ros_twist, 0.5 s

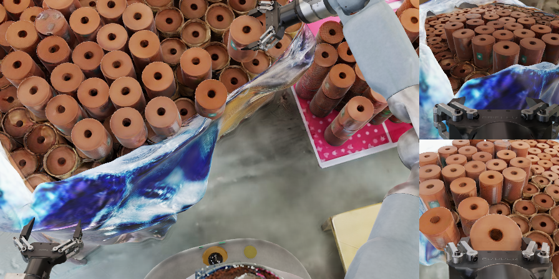R 642 -196 576, 17 70 -70, 97 -25 0, 79. L 295 329 560, 78 -21 -59, -27 -96 -1, 104. Camera 116 13 1631, 25 -6 -97, -23 -97 0

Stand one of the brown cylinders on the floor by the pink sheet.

right_twist: {linear: {x: -0.082, y: -0.032, z: -0.001}, angular: {x: -0.01, y: -0.01, z: -0.11}}
right_gripper: {position: 0.038}
left_twist: {linear: {x: 0.000, y: 0.000, z: 0.000}, angular: {x: 0.00, y: 0.00, z: 0.00}}
left_gripper: {position: 0.104}
